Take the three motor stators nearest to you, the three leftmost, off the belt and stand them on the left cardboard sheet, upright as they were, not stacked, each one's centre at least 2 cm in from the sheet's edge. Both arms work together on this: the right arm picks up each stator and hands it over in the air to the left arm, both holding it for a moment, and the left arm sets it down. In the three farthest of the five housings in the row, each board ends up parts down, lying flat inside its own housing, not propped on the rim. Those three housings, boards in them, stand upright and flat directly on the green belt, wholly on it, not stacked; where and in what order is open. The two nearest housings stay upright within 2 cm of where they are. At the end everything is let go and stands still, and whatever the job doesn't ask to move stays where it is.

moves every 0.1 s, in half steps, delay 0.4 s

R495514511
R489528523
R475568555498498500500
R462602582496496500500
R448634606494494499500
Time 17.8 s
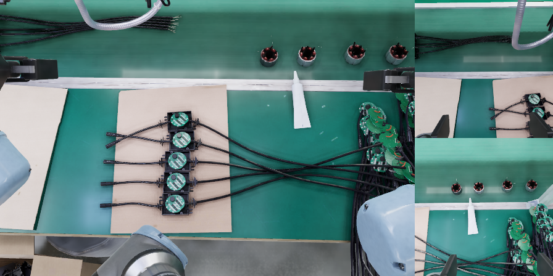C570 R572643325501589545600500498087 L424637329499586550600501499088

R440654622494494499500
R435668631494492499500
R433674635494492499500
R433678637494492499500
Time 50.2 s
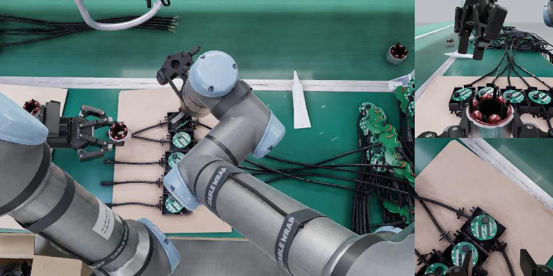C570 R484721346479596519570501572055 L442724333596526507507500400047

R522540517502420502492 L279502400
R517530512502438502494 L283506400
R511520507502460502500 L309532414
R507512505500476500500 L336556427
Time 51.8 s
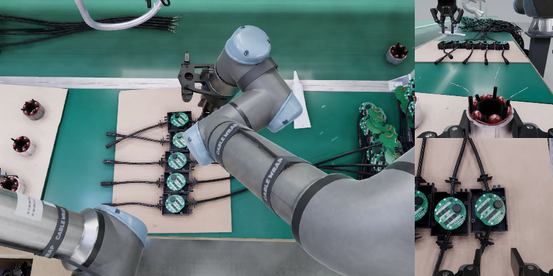C570 R491732351469595499496500600036 L377739305596526507507500400047

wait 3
R495514491 L500500500500500500521
R490526483 L500500500500500500521
R484544480 L500500500500500500521
R480558481 L500500500500500500521
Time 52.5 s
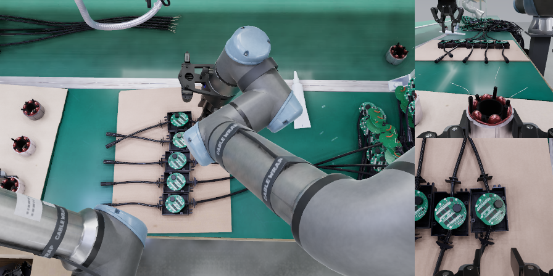C570 R491733351469595499497500600036 L377740305596526507507500400047

R481554488 L498478500500500500514
R483548492 L498458500
R488532497500500500492 L498404500
R492520497500500500492 L498356502
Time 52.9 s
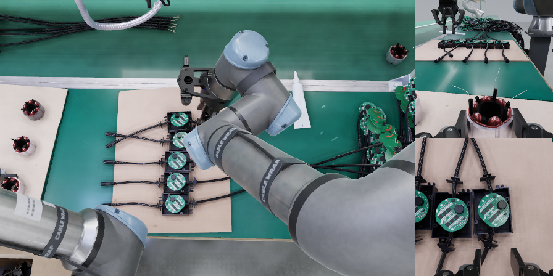C570 R490735349469595499497500600036 L377740305596526507507500400061

R496512500500500500463 L546358522499500508489
R498506500500500500463 L596372542498500518489
R500504500500500500469 L647414565497500526477
R500502500500500500471 L686452580498500530477
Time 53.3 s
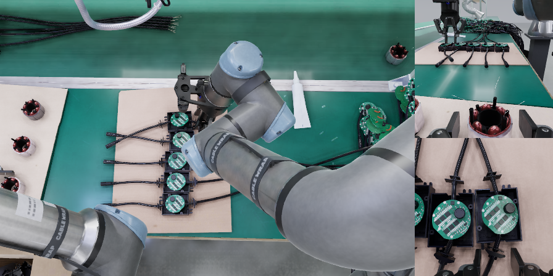C570 R488741348469595499497500600036 L377735305596526507507500400068

R500492500500500500477 L707480588498500534476
R500480498500500500477 L716496591498500534477
R500468498498500500477 L722504592498500536476
R500454500 L724506592498500536477
